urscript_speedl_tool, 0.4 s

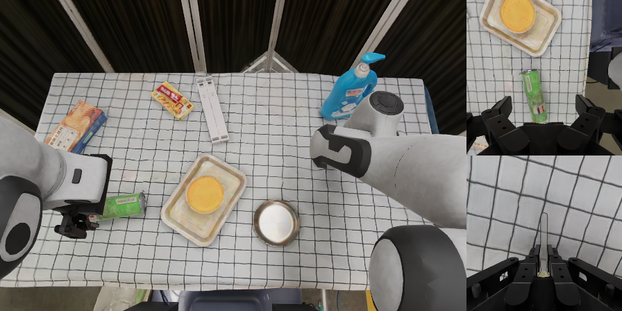R 333 820 300, 4 100 -1, 19 -2 -98, 9. L -272 555 108, 1 100 -1, -2 -1 -100, 85. Camera 863, 0 94 35, 100 0 0

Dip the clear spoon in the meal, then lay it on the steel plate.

speedl(in_tool([-0.216, 0.052, -0.122, -0.35, 0.46, 0.67]), a=5) # right
rq_move(255) # right
speedl(in_tool([0.000, 0.000, 0.000, 0.00, 0.00, 0.00]), a=5) # left
rq_move(0) # left
